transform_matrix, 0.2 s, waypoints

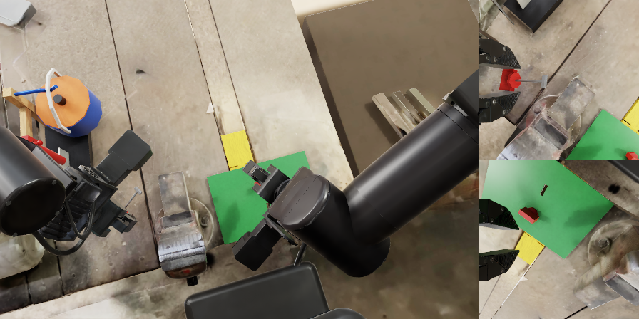R 364 -63 100, 48 13 -87, 67 59 46, 30. L 352 215 127, 6 0 -100, -81 -58 -5, 34. Camera 206 16 890, 24 -6 -97, -26 -97 0
right matrix: -0.570 0.666 0.482 0.364 0.798 0.588 0.131 -0.063 -0.196 0.459 -0.866 0.100; gripper: 0.030
left matrix: 0.584 -0.810 0.055 0.352 -0.812 -0.584 0.003 0.215 0.030 -0.046 -0.998 0.127; gripper: 0.034

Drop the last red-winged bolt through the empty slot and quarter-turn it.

right matrix: -0.645 0.535 0.545 0.364 0.713 0.677 0.180 -0.062 -0.273 0.505 -0.819 0.107
left matrix: 0.655 -0.750 0.091 0.357 -0.737 -0.661 -0.144 0.198 0.168 0.027 -0.985 0.136; gripper: 0.000
